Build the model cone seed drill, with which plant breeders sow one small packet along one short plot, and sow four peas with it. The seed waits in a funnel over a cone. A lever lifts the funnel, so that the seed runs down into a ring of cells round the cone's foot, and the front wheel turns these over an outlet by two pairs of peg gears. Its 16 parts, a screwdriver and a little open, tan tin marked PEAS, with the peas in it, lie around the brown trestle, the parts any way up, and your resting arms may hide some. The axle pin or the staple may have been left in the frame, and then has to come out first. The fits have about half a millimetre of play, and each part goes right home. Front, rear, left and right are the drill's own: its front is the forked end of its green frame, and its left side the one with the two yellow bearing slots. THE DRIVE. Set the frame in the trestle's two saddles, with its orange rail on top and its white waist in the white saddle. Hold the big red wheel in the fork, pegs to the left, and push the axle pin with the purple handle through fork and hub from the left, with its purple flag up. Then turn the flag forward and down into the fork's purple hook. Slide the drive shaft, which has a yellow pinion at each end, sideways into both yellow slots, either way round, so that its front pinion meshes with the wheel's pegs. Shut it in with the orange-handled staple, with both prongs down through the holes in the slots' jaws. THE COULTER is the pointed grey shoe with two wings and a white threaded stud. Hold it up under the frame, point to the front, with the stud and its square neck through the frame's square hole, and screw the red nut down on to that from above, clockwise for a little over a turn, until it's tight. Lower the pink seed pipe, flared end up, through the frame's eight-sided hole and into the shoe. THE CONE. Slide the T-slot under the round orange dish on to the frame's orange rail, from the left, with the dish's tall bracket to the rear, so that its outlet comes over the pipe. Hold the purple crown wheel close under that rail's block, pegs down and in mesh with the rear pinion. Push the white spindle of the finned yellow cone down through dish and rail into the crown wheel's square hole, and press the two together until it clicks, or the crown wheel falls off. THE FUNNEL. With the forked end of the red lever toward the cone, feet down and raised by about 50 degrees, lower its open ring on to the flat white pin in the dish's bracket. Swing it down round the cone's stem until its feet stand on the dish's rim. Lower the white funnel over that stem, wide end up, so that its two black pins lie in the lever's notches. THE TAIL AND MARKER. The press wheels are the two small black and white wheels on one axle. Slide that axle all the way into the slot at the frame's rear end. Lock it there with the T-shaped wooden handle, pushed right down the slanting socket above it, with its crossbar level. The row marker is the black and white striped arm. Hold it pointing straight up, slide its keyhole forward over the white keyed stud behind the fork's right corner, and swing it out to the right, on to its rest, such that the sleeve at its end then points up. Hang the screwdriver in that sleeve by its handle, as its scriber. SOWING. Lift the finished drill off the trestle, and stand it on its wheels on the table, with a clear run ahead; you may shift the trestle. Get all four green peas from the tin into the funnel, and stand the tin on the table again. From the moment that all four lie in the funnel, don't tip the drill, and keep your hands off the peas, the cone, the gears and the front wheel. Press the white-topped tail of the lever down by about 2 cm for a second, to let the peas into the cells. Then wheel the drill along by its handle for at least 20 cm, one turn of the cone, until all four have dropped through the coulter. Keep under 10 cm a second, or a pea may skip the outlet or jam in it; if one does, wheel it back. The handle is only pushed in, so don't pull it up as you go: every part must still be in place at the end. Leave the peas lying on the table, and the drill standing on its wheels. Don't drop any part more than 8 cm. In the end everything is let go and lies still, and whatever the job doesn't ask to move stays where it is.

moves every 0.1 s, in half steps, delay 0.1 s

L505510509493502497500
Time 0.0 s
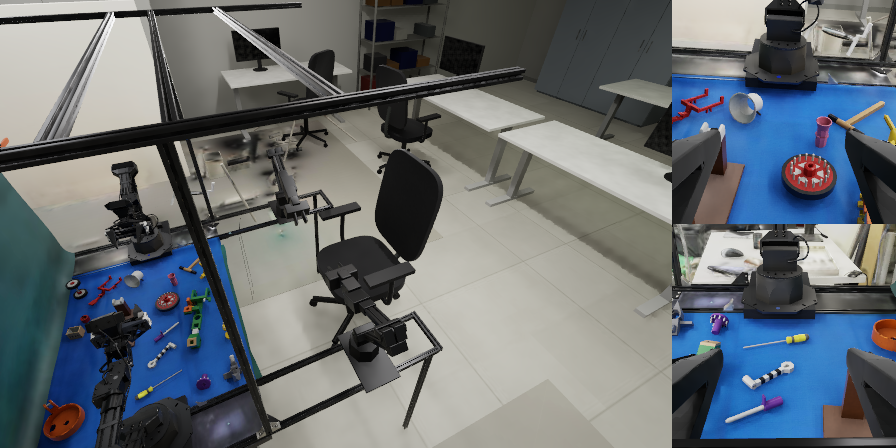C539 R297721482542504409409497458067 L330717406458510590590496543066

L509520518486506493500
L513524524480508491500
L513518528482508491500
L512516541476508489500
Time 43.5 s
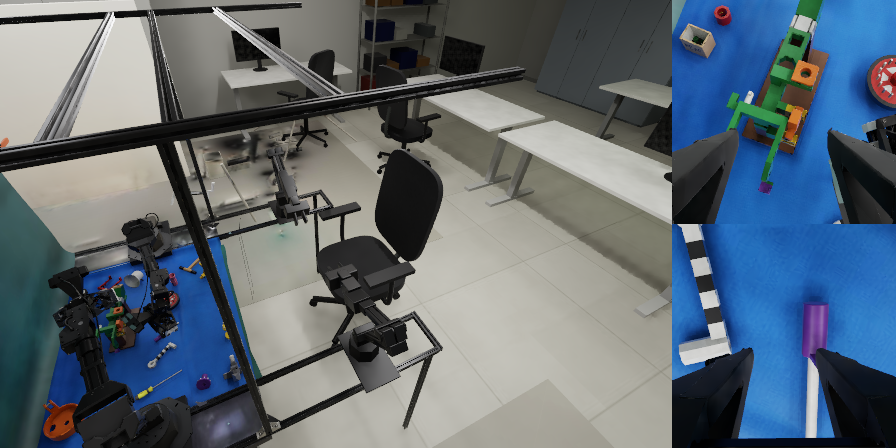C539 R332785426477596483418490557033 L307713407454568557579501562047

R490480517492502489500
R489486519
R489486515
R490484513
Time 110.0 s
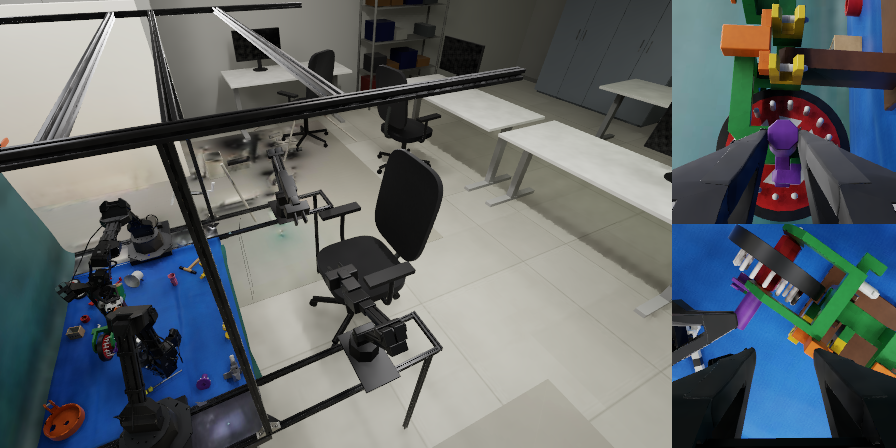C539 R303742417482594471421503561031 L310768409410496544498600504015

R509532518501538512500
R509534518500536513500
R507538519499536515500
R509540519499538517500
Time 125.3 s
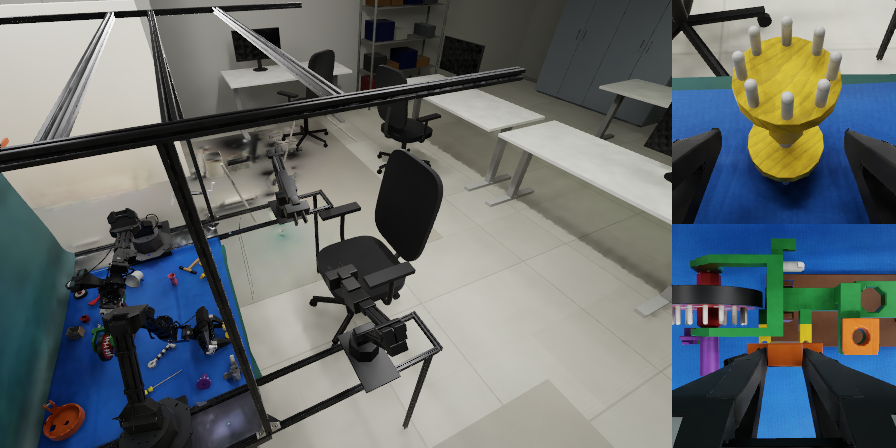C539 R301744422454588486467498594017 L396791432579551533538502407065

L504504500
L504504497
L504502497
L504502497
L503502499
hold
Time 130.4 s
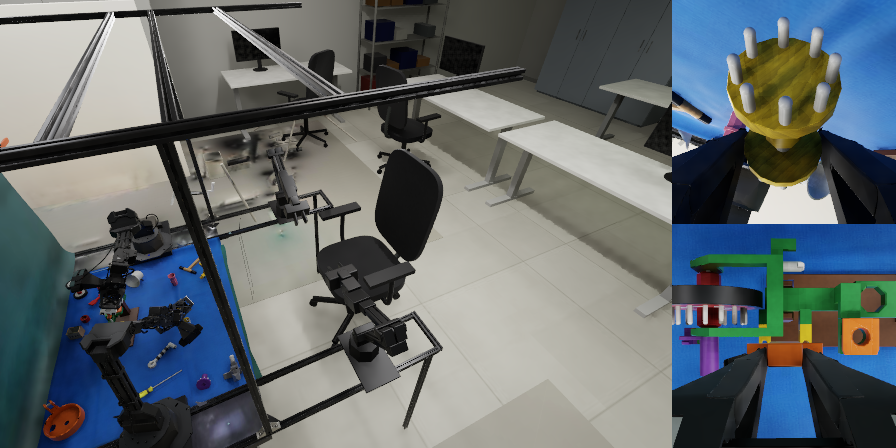C539 R301744422454588486467498594017 L339778448464569562432526432037

L446474501492502545490
L449476500490502544490
L452478499486502544490
L453480498486502544490
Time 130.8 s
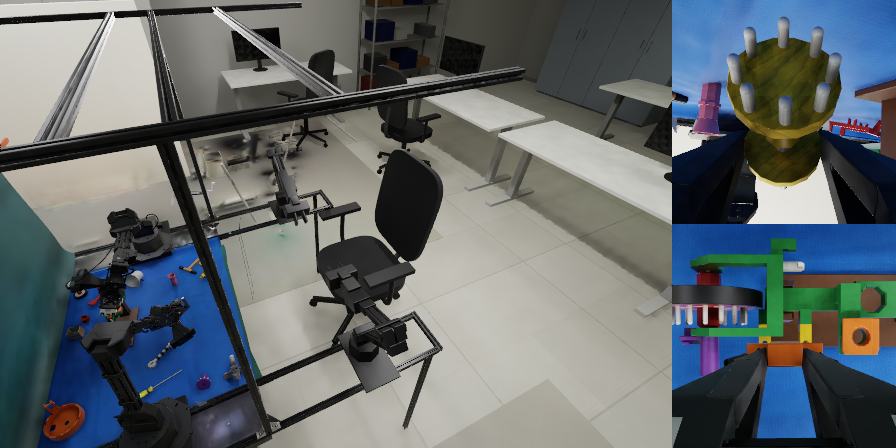C539 R301744422454588486467498594017 L331775446448562559427503432037

L453480496484500543490
L457480497484500543490
L460478496482500542490
L461478495482500542490
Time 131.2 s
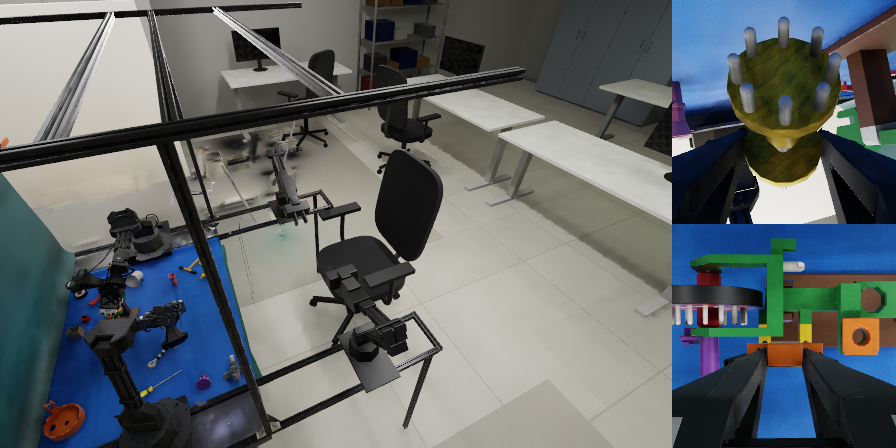C539 R301744422454588486467498594017 L323774445434554553428478434037

L462478496480500542490
L463480494479498541490
L465480495479498541490
L468478494479498541490
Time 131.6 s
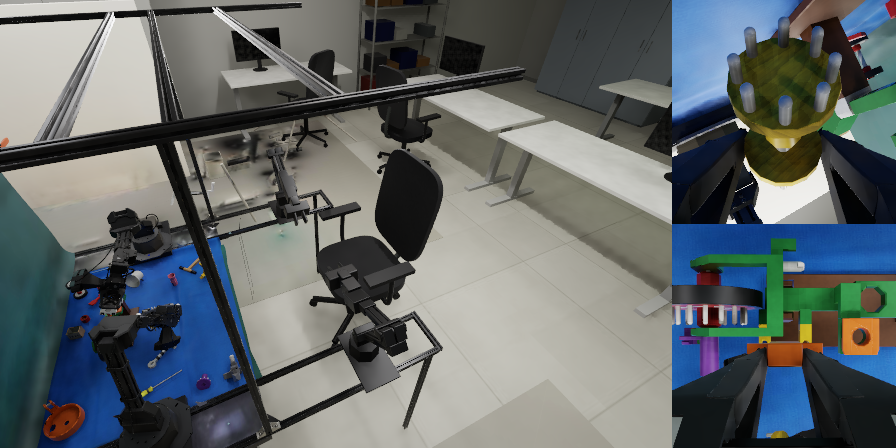C539 R301744422454588486467498594017 L317772442423545546436453439037

L472478493476500542490
L472480493474498541490
L475480493475498539490
L477480493475498539490
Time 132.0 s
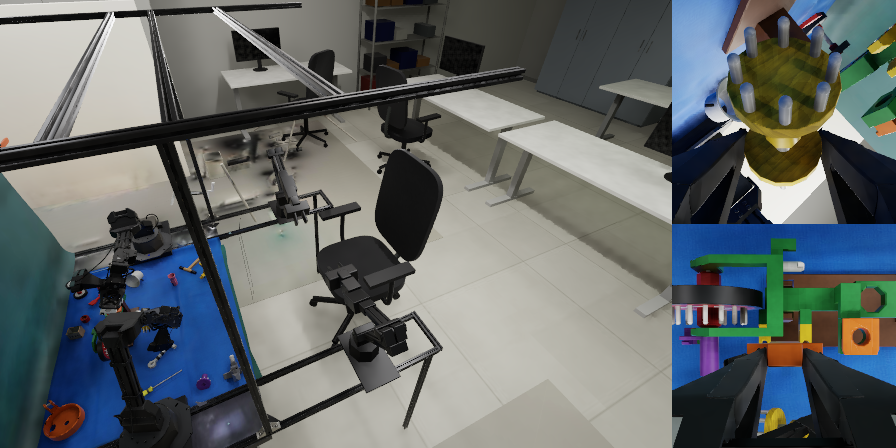C539 R301744422454588486467498594017 L312771439413532538451430448037

L479482492473496538490
L483482494473496538490
L485482495471496537490
L487482494471496537490
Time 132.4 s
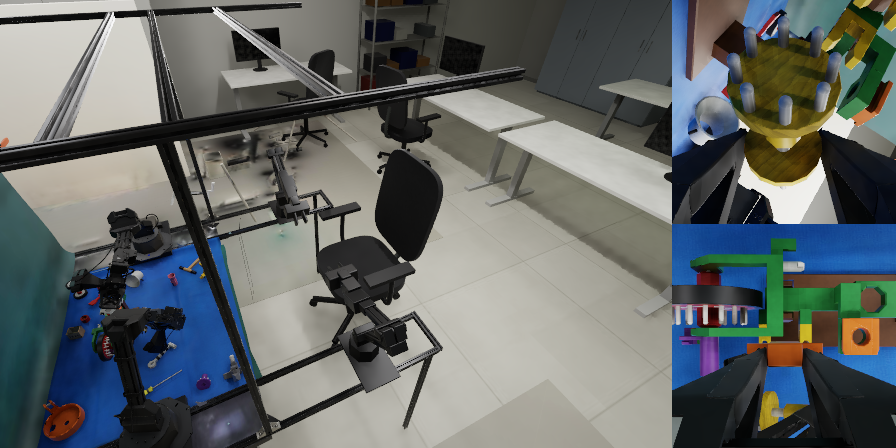C539 R301744422454588486467498594017 L309770437408522532466415460037

L490482493471496537490
L490484493471496537490
L492486494470494536490
L495486496470494536490
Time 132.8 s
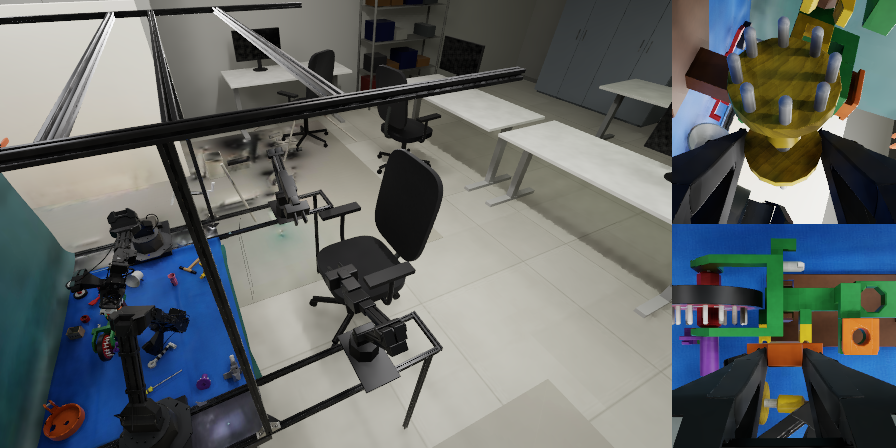C539 R301744422454588486467498594017 L307769435404510526484404476037

L496488494470494536490
L496490494470494535490
L491494496476496526490
L488496497483496518490
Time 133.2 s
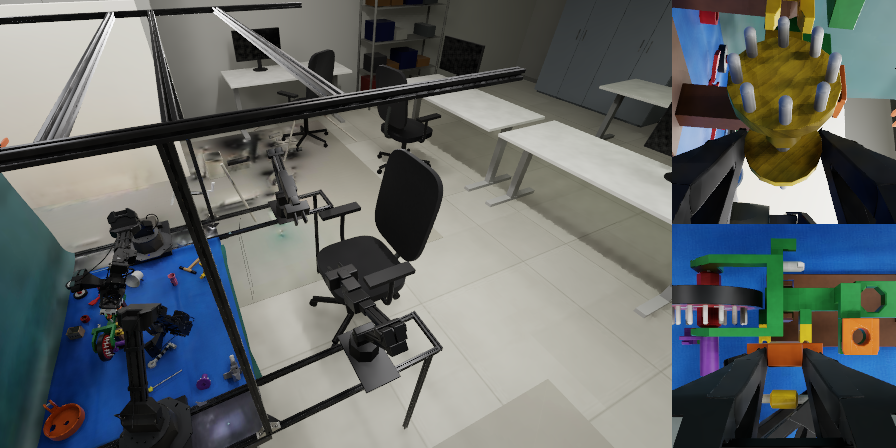C539 R301744422454588486467498594017 L306770433402497522502400494037

L484498497486496516490
L484494497490498513490
L480492495493498510490
L480490495496500509490
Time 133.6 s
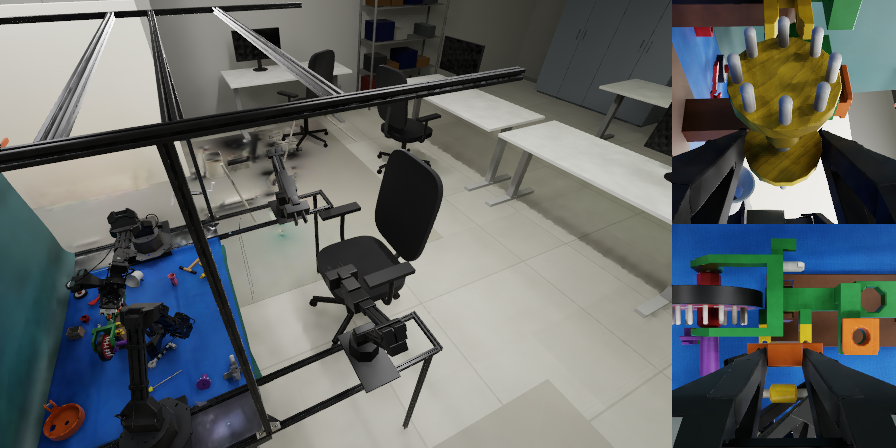C539 R301744422454588486467498594017 L305771433403493521507400501037

L480490495497502507490
L485490495497500507490
L492492494497500505490
L495492496
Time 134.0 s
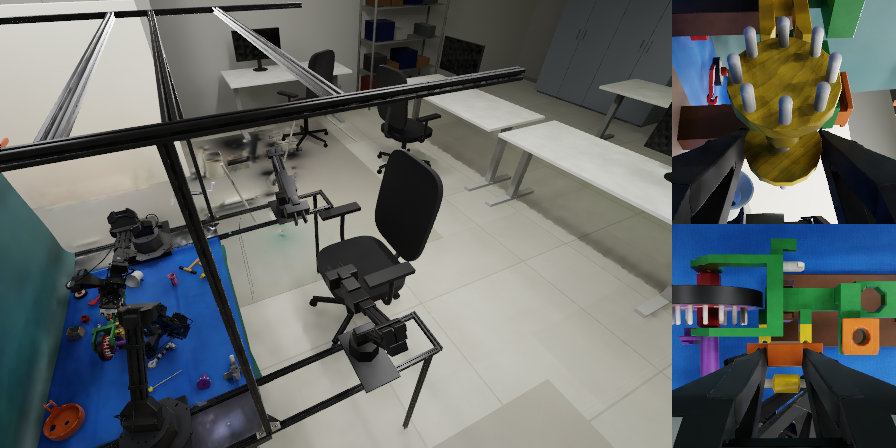C539 R301744422454588486467498594017 L303770432403492522508400501037

L495494496
L495492496
L495492496
L496494494
L497496496
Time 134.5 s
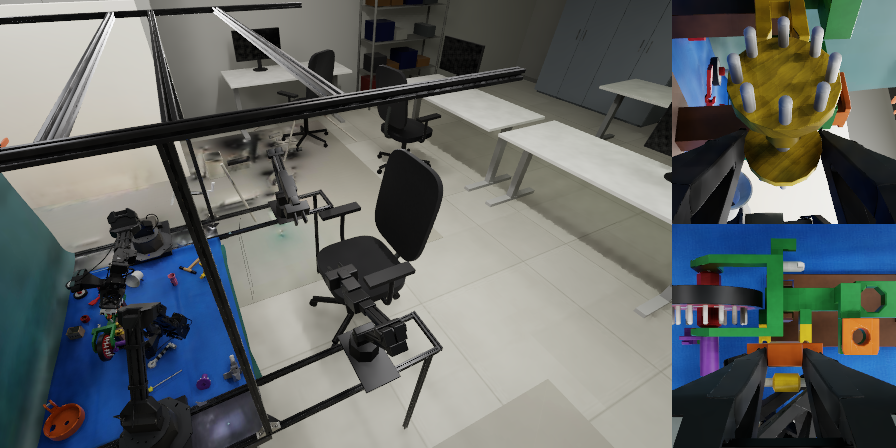C539 R301744422454588486467498594017 L303770432403491522509400502037

L498496499
hold
hold
hold
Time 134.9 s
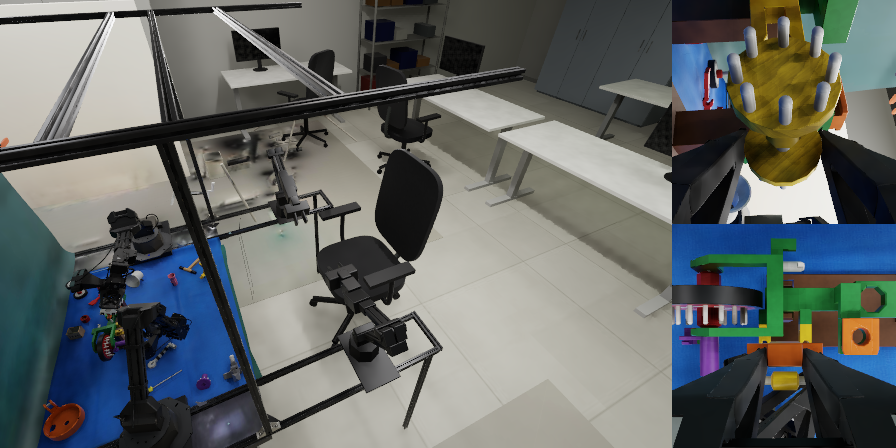C539 R301744422454588486467498594017 L302770432403490522510401502037

hold
L496500498498500504490
L495500497495500506490
L491502496496500505490
L491506496
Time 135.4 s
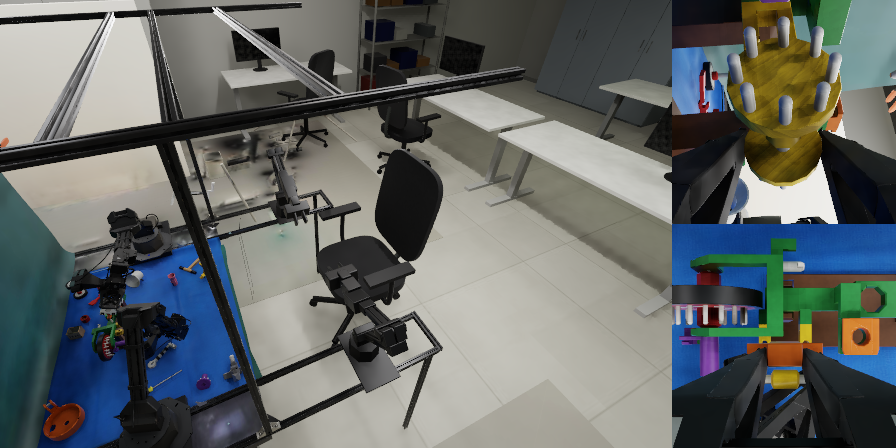C539 R301744422454588486467498594017 L302769432403488522513401503037

L491506496
L491506496
L486506493
L483506494
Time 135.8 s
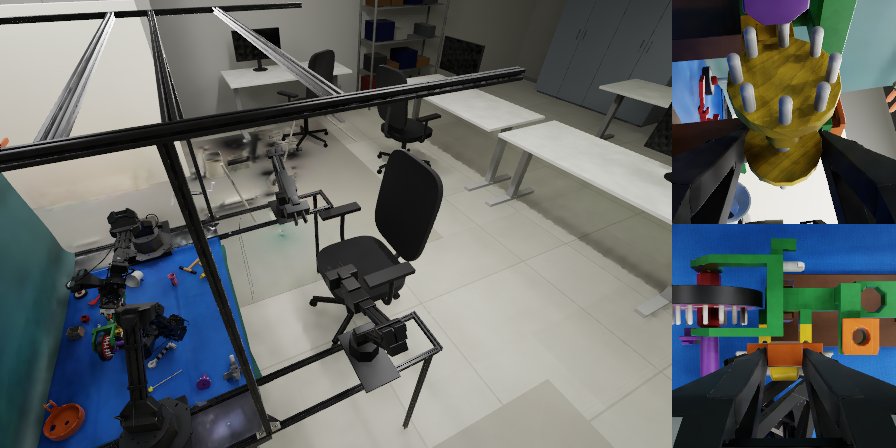C539 R301744422454588486467498594017 L300769431403488522513401504037

L485506495
L486506496
L488506497
L486504493
